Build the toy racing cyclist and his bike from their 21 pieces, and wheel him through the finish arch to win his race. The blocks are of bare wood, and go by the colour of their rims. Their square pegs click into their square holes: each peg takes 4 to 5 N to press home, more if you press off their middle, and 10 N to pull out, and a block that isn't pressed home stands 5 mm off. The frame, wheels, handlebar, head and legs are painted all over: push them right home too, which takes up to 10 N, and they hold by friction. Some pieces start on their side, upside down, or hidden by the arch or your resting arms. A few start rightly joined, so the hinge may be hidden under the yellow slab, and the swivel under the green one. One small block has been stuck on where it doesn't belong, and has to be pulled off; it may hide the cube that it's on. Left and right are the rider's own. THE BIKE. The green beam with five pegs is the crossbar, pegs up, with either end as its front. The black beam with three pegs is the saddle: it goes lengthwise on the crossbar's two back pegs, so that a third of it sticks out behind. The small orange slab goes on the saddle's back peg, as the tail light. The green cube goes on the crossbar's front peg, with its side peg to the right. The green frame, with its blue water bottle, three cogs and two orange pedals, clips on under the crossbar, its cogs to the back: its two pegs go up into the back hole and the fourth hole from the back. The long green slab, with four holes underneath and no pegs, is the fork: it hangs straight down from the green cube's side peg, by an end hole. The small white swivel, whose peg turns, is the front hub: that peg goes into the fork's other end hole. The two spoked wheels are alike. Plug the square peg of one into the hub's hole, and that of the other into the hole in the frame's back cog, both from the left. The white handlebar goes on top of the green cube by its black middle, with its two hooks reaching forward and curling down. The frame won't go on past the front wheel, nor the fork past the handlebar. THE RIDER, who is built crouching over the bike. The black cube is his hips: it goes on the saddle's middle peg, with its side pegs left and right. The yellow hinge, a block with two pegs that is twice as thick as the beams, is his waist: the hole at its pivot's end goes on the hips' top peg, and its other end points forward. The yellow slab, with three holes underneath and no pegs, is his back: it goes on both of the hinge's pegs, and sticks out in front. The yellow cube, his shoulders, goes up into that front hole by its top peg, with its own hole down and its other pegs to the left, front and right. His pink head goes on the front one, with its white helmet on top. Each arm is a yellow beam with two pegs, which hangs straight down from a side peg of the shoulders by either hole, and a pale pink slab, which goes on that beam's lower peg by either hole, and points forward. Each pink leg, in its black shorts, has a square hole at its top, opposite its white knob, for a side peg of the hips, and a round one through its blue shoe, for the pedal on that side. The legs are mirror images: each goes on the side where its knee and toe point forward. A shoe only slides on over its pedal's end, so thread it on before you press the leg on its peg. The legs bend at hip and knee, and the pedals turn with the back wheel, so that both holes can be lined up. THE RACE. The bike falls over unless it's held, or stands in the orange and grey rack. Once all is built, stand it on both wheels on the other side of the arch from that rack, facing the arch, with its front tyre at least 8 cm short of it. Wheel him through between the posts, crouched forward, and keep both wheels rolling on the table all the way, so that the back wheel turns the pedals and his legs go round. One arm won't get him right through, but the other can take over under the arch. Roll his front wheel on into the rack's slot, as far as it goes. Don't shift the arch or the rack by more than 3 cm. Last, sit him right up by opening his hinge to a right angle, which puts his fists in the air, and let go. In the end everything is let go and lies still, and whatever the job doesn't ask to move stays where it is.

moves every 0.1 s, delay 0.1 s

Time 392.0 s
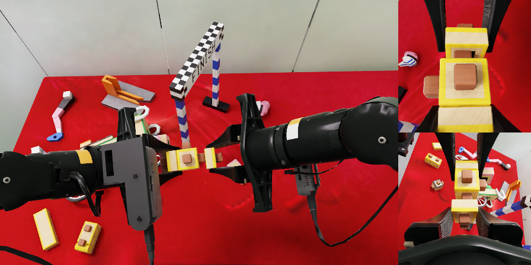C558 R501600299429566523490457590031 L487601297570561538512542410031

R497490505502502503490 L501505494498503502490
R498490508503503503490 L503506490497505502490
R498491504502502503490 L501508493497503502490
R498490502502501503490 L499510497498501503490
R500490507503502503490 L500510493497503503490
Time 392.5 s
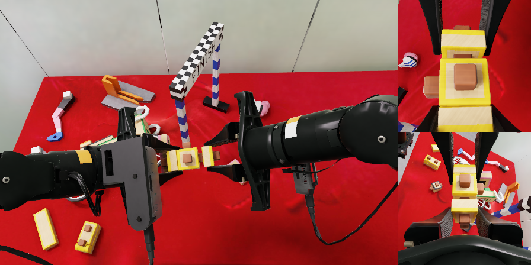C558 R500599299428565524490457590031 L488600297570561538512542410031

R501490511503504503490 L502511487496506504490
R500496505502501501490 L502504494498503502490
R499503498500498499490 L502497501499499499490
R500503497499499499490 L501497502501500499490
R500504497497500500490 L501497501502501500490
R503504499499500499490 L500499501501500501490
R505505502500500498490 L498501501
R505505501
R505505501
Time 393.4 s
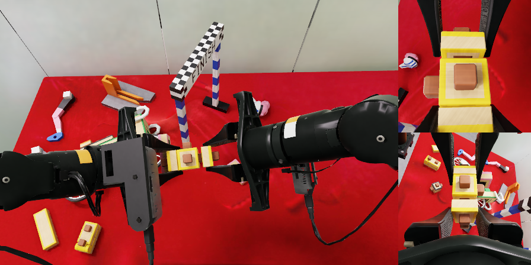C558 R500599299428565523490457590031 L488600297570560538512543410031

R504505500
R504505500
R504505500
R504505500
R504505500
R504505500
R504504500
R504505500
R504504500
R504504500
R504504500
R504504500
R504504500
R503504499
R503504499
R502503499
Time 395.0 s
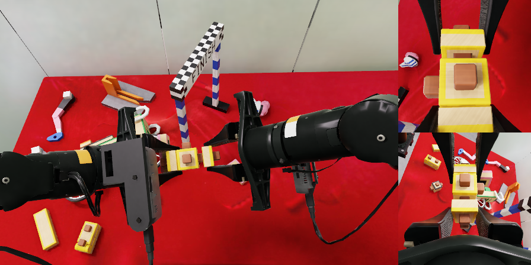C558 R500599299428566523489457590031 L487601297570561538512543410031

R502503499
R502503499
R502503499
R502503499
R502503499
R502503500
R502503500
R501502500
R501502500
R493497497500500502490 L504499499499500499490
R484491493500499506490 L506499497499501499490
R480490493500499507490 L508497497499502498490
R477488492499499507490 L510495497499502498490
R476487491499499508490 L511494496499502497490
R476486490499498508490 L512494495498502497490
R478485491500497508490 L512493496499502496490
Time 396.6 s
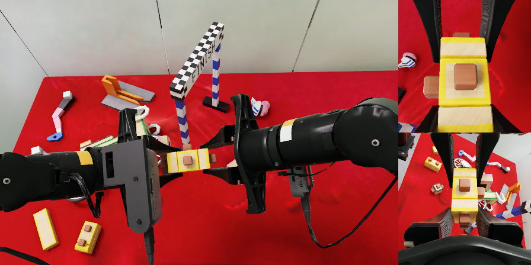C558 R499599299428565523490458590031 L488601297570561537511542410031

R478484491500497508490 L512492496499502496490
R478486490501496507490 L512493495499503497490
R479488489501495506490 L512495494500504498490
R479487490500496507490 L511495495499503498490
R479487492500497507490 L511495496499502497490
R479486493500498508490 L511493497498501496490
R478484493499500509490 L511491498498500495490
R485489496500499506490 L507496499499500498490
R492493499502499503490 L503500501500500500490
R498496502503500501490 L499502503500499501490
R504499505503501499490 L494504505500498502490
R505499506503501499490 L494505505
R505499505 L495505504
R501497503 L497503503
R497496501502500501490 L499502502500500501490
R498496501 L499502502
R498496501 L499502502
R498496502 L499502502
R498496502 L499502502
R499496502 L499502502
R498496502 L499502502
R498496501 L499502502
R498496501 L499502502
R498496502 L499502502
R499496502 L499502502
R499496501 L499502502
R498496501 L499502502
R498496501 L499502501
R499496501 L499502501
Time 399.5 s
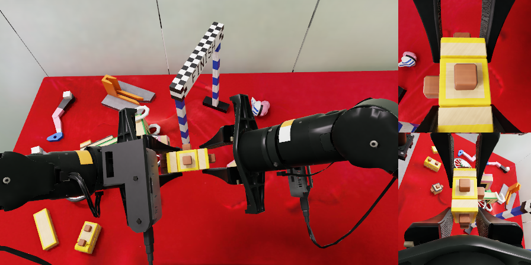C558 R498600299428565524491457590031 L487601297569561537511543410031

R499496501 L499502501
R499496501 L499502501
R499496501 L500502501
R499496501 L500502501
R499496501 L500502501
R499496501 L499502501
R499496501 L499502501
R499496501 L500502501
R499496501 L500502501
R499497501 L500502501
R499497501 L500502501
R499497501501500501519
R499498501500500501519
R499498501500500501515
R499498500
R499498500 L501498498
R499498500 L500498499
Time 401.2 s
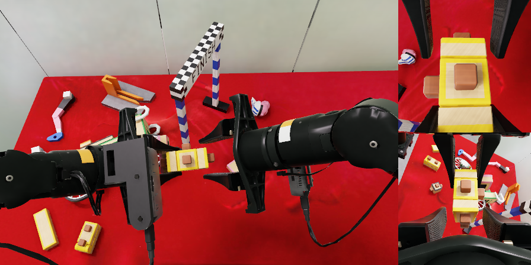C558 R498600299428565524490456589049 L487602298569562537511542410031

R501495499
R504493498 L500498499
R511486496 L501498499
R518481493500500500500 L501498498
R520483494502498498500 L501498498
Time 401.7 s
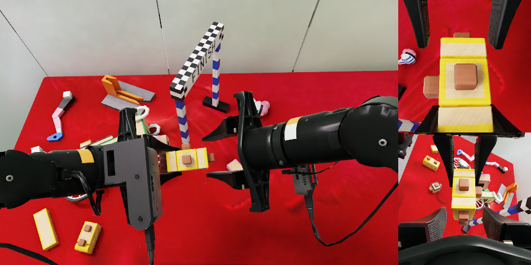C558 R501596299428565525490455589049 L487602298569562537511542410031

R520488495503496496500 L500498499
R518498502508490491500 L500498499
R516506508512485487500 L500498499
R516515515516479482507 L500498499
R516523520517476478507 L501498499
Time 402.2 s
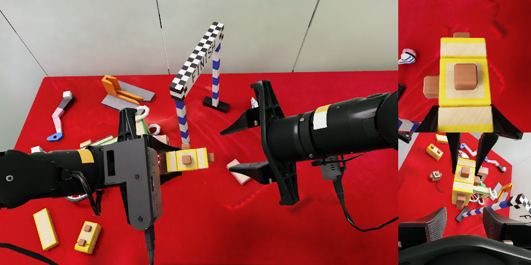C558 R508594300432569525476446581050 L487602298569562537511542410031

R513536525516472475500 L501498498
R510545528515470474500 L501498499
R506554529512468473500 L500498499
R504559529511467473500 L500498499
R503561526509466474500 L501498499
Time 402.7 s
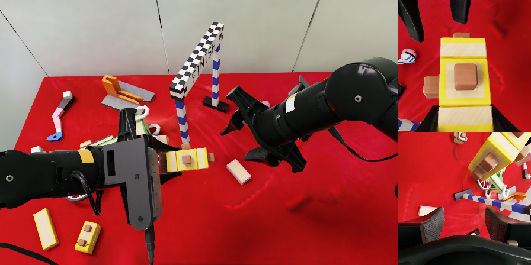C558 R511610311449584518430447548055 L487602298569562537511542410031

R503561524508464475500 L501498498
R503561523507463477500 L501498499
R503560520506462479500 L500498499
R504560517504462480500 L500498499
R506560515502461481500 L501498499
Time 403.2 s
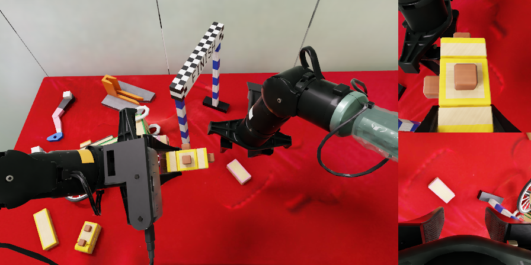C558 R514636320474596507404474499055 L487602298569562537511542410031

R507557511500462482500 L501498499
R507555509499463483500 L501498499
R506545506499469487500 L501498499
R505537504498475490500 L501498499
R502524502499484494500 L501498499
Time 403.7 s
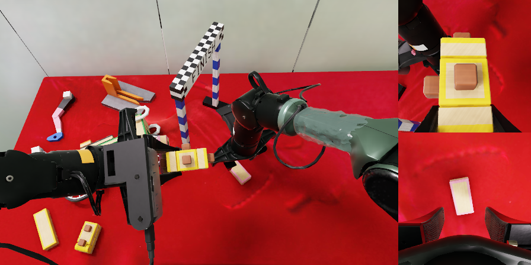C558 R518660324497600498414496448055 L487602298569562537511542410031

R500515501499490496500 L500498499
R499507500500495498500 L500498499
R498504500 L500498499
R498503499 L500498499
R498503499
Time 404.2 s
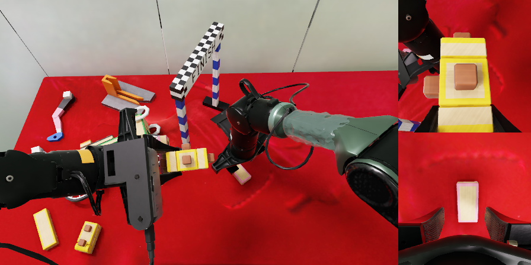C558 R519663325500600498419499441055 L487602298569562537511542410031

R498503499 L500498500
R498503499
R498503498
R498502499
R498502499
R498502498
R499503498
R499503498
R498503498
R499503498
R499503498
R499503498
R499503498
R499503498
R499502498
R499502498
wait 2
R499502500
R499503501
R498509501
R497513501
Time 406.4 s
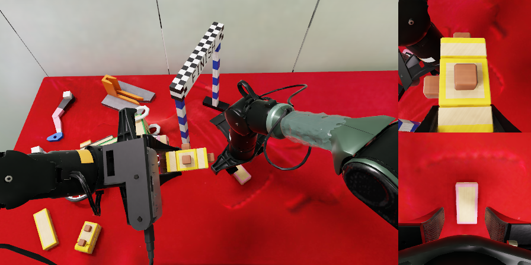C558 R518664325501600498420499441055 L487602298569562538511542410031

R497516501
R499517500
R501514499
R502510498
R502506498
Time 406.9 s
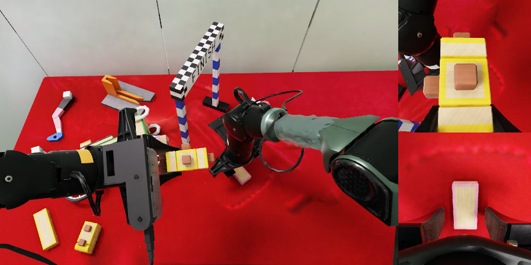C558 R517670325500600499420499440055 L487602298569562538511542410031

R502503498
R502502498
R502502497
R502502497
R502502498
R501501499
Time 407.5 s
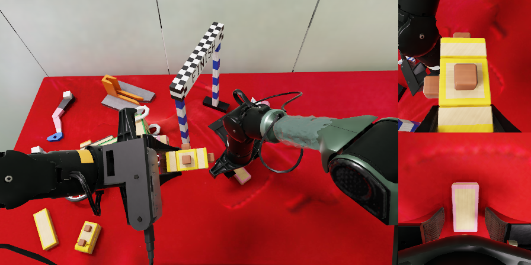C558 R517671325500600498420499440055 L487602298569562538511542410031

R501501499
R501501499
R501501499
R501501499
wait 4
R501500499500500501460
R501500499500500501460
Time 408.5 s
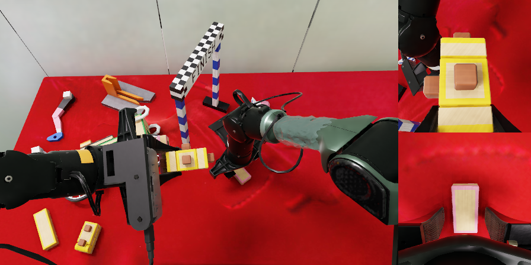C558 R517671325500600498420499441041 L487602298569562538511542410031

R500499500500500501460
R500498501500500501470
R500498501500500501470
R500499501500500501470
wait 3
R499498501
hold
hold
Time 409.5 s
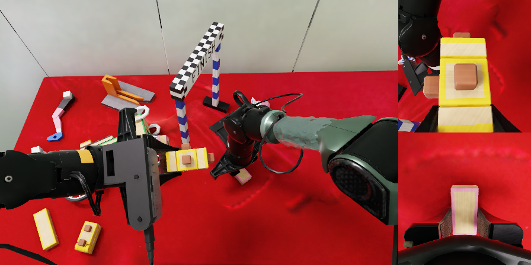C558 R518671325500600498420499440031 L487602298569562538511542410031

hold
hold
hold
hold
R500496500 L494501505502497501490
R500493500 L489502511503494503490
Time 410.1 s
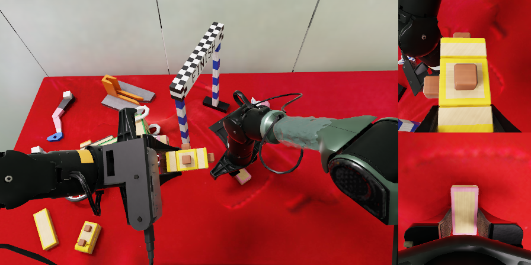C558 R517671325500600498420499440031 L487602298569562538511542410031

R501483502 L473502524508486506490
R502475503502501499490 L459503535512480509490
R506470512507503500490 L450496542518476509490
R510470520511505501490 L447490543521475508490
R517468535520509503490 L455483539524479504490
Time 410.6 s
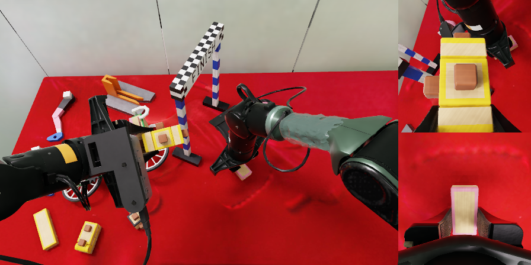C558 R517664326498600502419500441031 L474600309553559561525558422031

R524467546526511504490 L464478535526483501490
R525458554533512509490 L482476525526491494490
R523448557537511513490 L496474517526497489490
R515438548538508520490 L510475504524505486490
R508432539537505524490 L518476495523510486490
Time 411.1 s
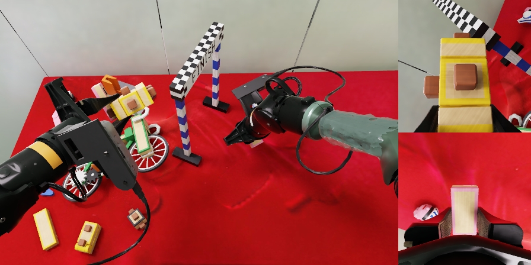C558 R526649344490591540411510455031 L464591320542531586540578452031

R499430521531502530490 L528486481519519492490
R493429507527499535490 L536495471515525498490
R489428491523495537490 L543514464508530504490
R487427480521493539490 L545528461502533507490
R482434462515486536490 L541544459494534510490
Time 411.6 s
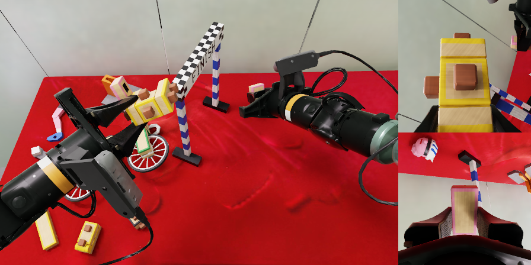C558 R526622350458556571410485458031 L476587312566507575535586462031

R478440448513480532490 L537554456488534511490
R474456432506475527490 L527553458485530511490
R473468422502472523490 L518548461485525511490
R476481418496471518490 L509535472488517508490
R478491416492471514490 L505526481490510506490
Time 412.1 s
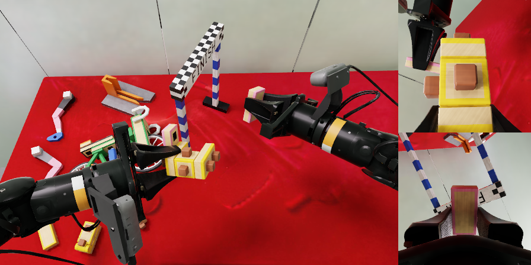C558 R519602326422523559438458434031 L488602297588523541505582443031

R483499423490474510490 L502518490493505504490
R487504430489477507490 L500513495495502502490
R488505449491483504490 L500511497496501502490
R488505464493488503490 L500510497497501502490
R486504482495493502490 L499509498497501502490
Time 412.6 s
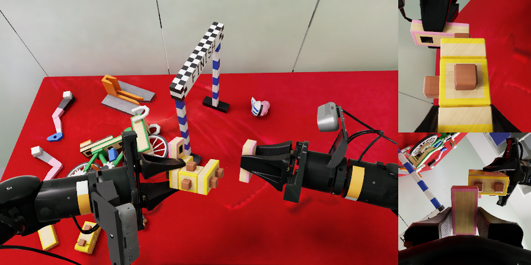C558 R514602299406517529466443425031 L489605294590527534499580440031

R484503492497496501490 L499509498497501502490
R487502499 L500509498497501502490
R491503504 L500509498496500501490
R495502505 L500509498496500501490
R497501504 L500509498497500501490
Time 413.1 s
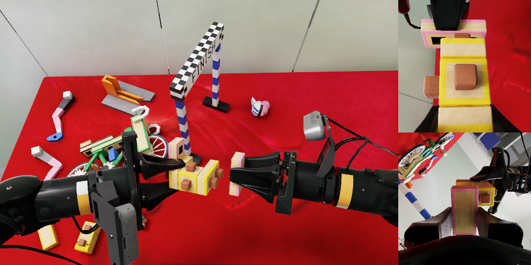C558 R510603295404517523471440426031 L489606294590527534498580440031

R498501504 L500509499497500501490
R499501504 L499509499497500501490
R499501504 L499508499497500501490
R499500504 L500507499497500501490
R499500504 L500508499497500501490
R499500504 L500508499497500501490
R499500504 L500508499497500501490
R499500504 L500508499497500501490
R499500504 L500507499497500501490
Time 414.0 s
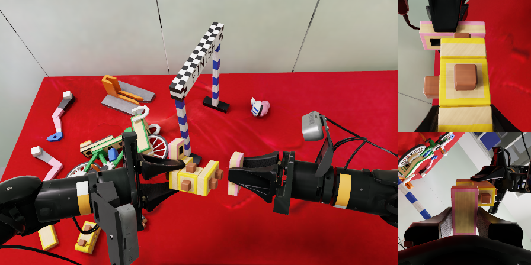C558 R509603295404517524471440426031 L489606294590528534498579439031

R499500503 L499506499
L499504499
L500503499
L500503499
L500502499
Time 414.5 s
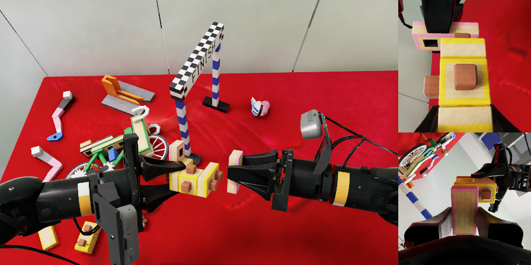C558 R509603296404517524470440426031 L489607293590529533498579438031

L500502500
L500502500
L500502500
L500502500
L500502500
L500502500
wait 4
R498501501 L500500499
R496501502498501499490 L500499500
R495501503
R496501503
R496501503
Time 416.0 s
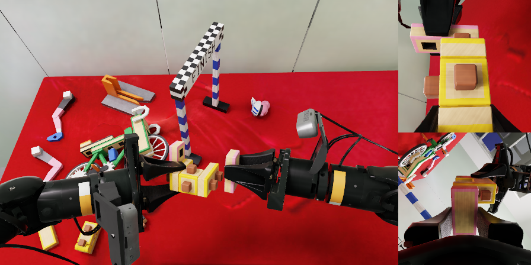C558 R508603296405518524470440426031 L489608293590529533498578437031

R495501502
R496501502
R497501502
R497500501
R497500501
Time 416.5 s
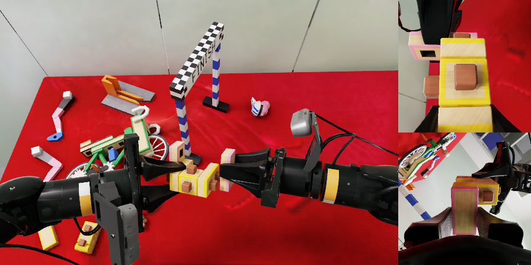C558 R506604297405519524469439427031 L489608293590529533498578437031

R498500501
hold
hold
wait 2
R497499500500499501490 L505494491501504497490
R493498500499499502490 L510488482501509495490
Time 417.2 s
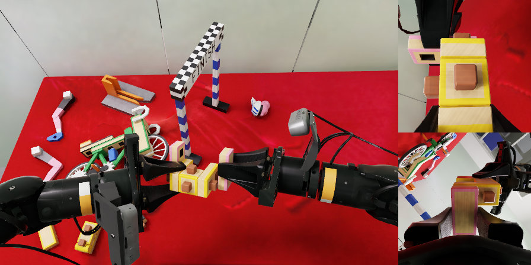C558 R505604297405519525469439427031 L489608293590529533498578437031

R491498500498498502490 L512485477501511494490
R490498501 L514481472501514492490
R493498501 L514480469501515492490
R493498499 L516478465501517490490
R493496497499498502490 L517477463501517490490
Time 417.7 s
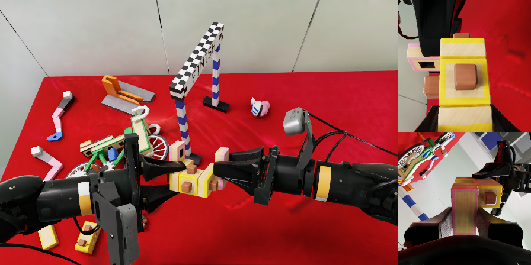C558 R504604298405518524470438427031 L489607293590529532498578438031

R492495496500497503490 L517476462501518490490
R493497497499497502490 L517478463502518491490
R494499497499498501490 L517479463503518491490
R495498498 L516479465502517491490
R495498500499499502490 L516480467501516491490
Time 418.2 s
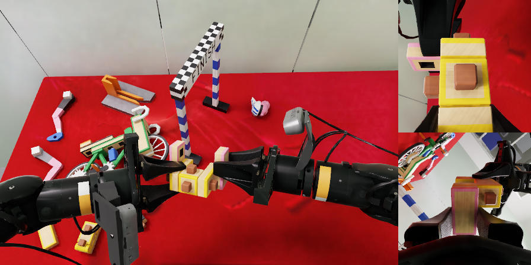C558 R504604298405518524470439427031 L489607293590529533498578438031

R495496499 L516478466500516490490
R494494498499499503490 L517477466499516490490
R496496498 L512485477499511493490
R498499498499499501490 L506494489500505497490
R499500499499500500490 L500501499500500500490
R501501499 L494507509499495503490
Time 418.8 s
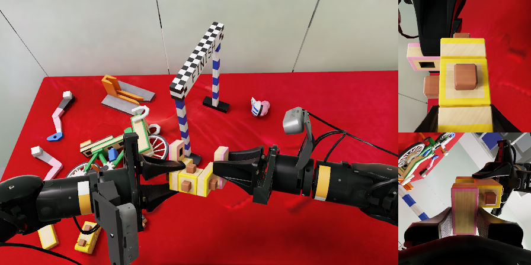C558 R503604298405518524470438427031 L489607294590529533498578438031

R501501499 L493508510499494503490
R502501499 L493509512499493503490
R500500498 L497505505499497502490
R499500498 L501500498500501500490
R499500498 L501500498
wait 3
L500501500500499500519
L500501500500500500519
L500501500500500500515
hold
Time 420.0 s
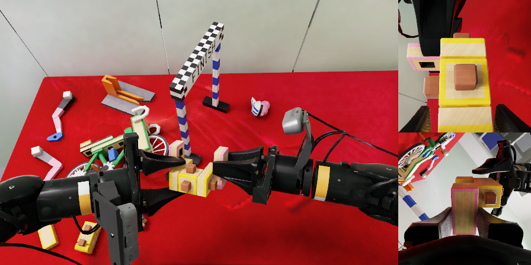C558 R503604298405518524470438428031 L489607294590529533498578438047

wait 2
L497500500
L493498499
L484495495
L477492492
L473493493499498500500
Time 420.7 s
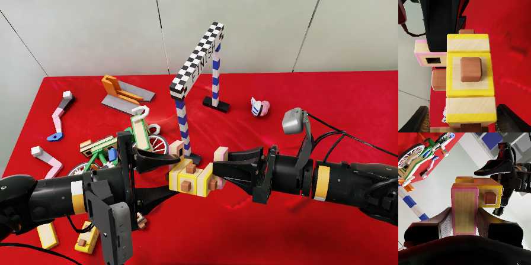C558 R503604298405518524470437428031 L486606294590528534499579438048

L473495495498497500500
L476496510497491498500
L479495523496486496500
L475496542495477493508
L469494557494470491508
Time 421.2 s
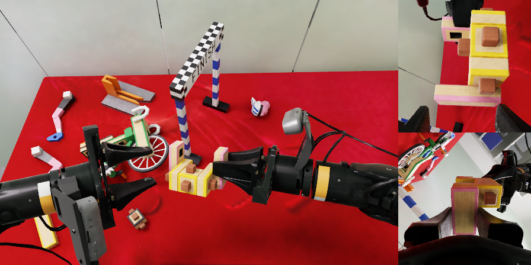C558 R503604298405518524470437428031 L476602297587526543508578438050

L458498567492464490500
L450503570491461491500
L441509566490460492500
L435513561488459492500
L430520551486460492500
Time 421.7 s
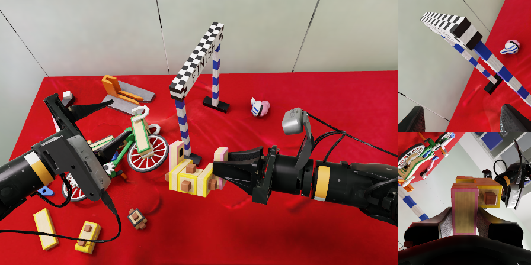C558 R503604298405518524470437428031 L458601322559523577547568444055

L426526544484460491500
L425533533482461491500
L424538524481462491500
L427544512478463491500
L430549503476464490500
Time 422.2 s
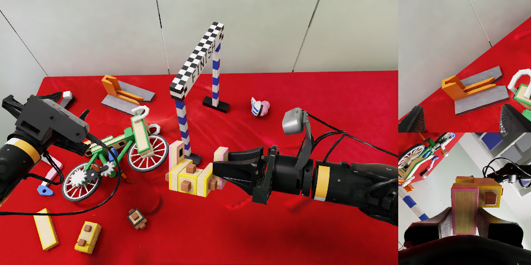C558 R503604298405518524470437428031 L428613338515538591581548467055

L436555491474466490500
L440559481472468491500
L446561470470471492500
L450560462468472492500
L457557454468471491500
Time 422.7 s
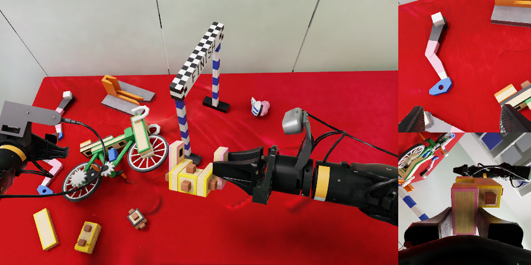C558 R503604298405518524470437428031 L401638330481573566596528497055

L463554448468471490500
L474548445470470487500
L484543443472470485500
L497536446475471482500
L506531449477473481500
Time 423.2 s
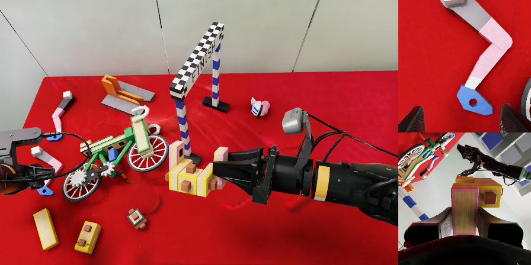C558 R503604298405518524470437428031 L391655311477594526595516525055

L513524459481478482500
L515518467484483484500
L512511478489490489500
L509506485492494493500
L505503491495498496500
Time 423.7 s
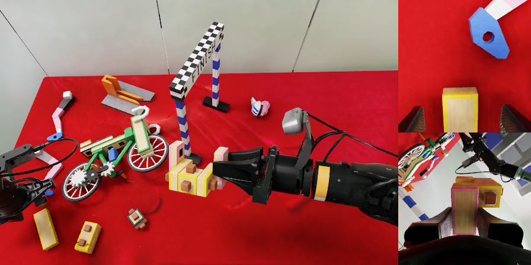C558 R503604298405518524470437428031 L395663298495600501587504549055

L503502494497499498500
L502502495
L501502495
L501502495
L502502495
L502502496
L502502495
L501502495
L502502496
L502502496
L502502496
L502502495
L501502495
L501502496
L502502496
L502502496
L502502496
L501501496
L501501496
L502502496
L502502496
L502501496
L501501496
L501502496
L501501496
L502501496
L502502496
L502502496
L501501496
L501502497
L501503499
L501509497
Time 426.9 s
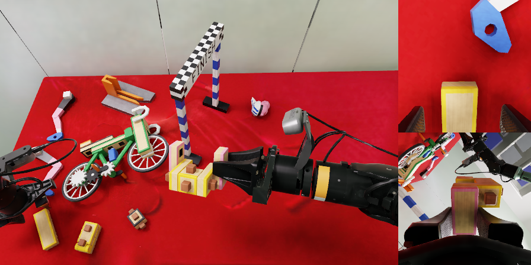C558 R503604298405518524470437428031 L395664297496600500586503550055

L501514496497500499500
L501518496
L501521495
L501517494
L501512495
